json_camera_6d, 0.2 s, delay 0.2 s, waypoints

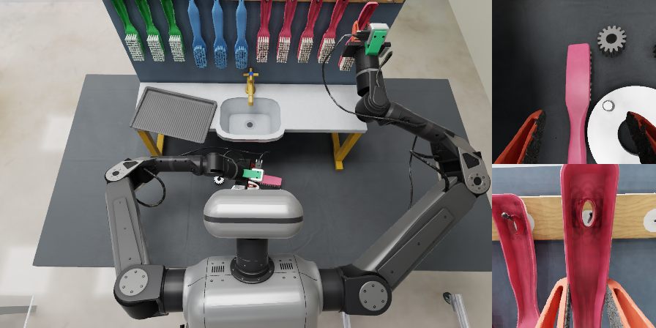R 303 -361 792, 0 -97 23, 100 0 2, 25. L 32 48 1127, 59 19 79, -15 98 -12, 59. Camera 1172, 1 -41 -91
{"right": {"position": [0.303, -0.361, 0.792], "rotation": [0.021, -0.235, -0.972, 1.000, 0.002, 0.021], "gripper": 0.025}, "left": {"position": [0.032, 0.048, 1.127], "rotation": [0.793, 0.050, -0.607, -0.153, 0.981, -0.119], "gripper": 0.059}}

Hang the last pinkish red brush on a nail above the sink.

{"right": {"position": [0.307, -0.365, 0.792], "rotation": [0.024, -0.236, -0.971, 1.000, 0.007, 0.023], "gripper": 0.000}, "left": {"position": [0.053, 0.049, 1.154], "rotation": [0.799, 0.061, -0.598, -0.184, 0.972, -0.147], "gripper": 0.060}}
